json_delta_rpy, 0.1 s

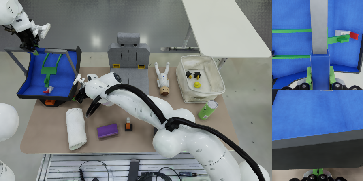R 517 354 21, -5 84 -54, 96 -10 -24, 0. L 632 478 307, 0 0 -100, -100 7 0, 25. Camera 0 2 897, 55 -3 -83, -2 -100 3

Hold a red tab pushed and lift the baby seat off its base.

{"left": {"position": {"x": -0.5, "y": -0.8, "z": 6.5}, "rotation": {"roll": -0.1, "pitch": 0.1, "yaw": 0.0}, "grip": 0.00}}
